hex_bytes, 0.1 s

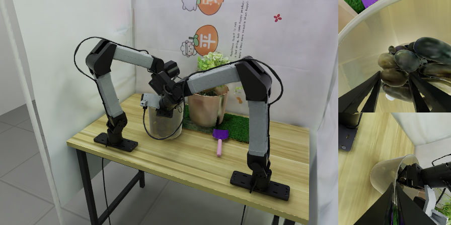R -35 522 1001, -27 65 71, 12 -71 69, 7. L 7 580 1107, 32 95 -3, -58 17 -79, 57. Camera 676, 0 47 88, 100 0 0

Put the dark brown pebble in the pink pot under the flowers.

7ED7ED8088247E17D2FC98068017FC8008008006B9
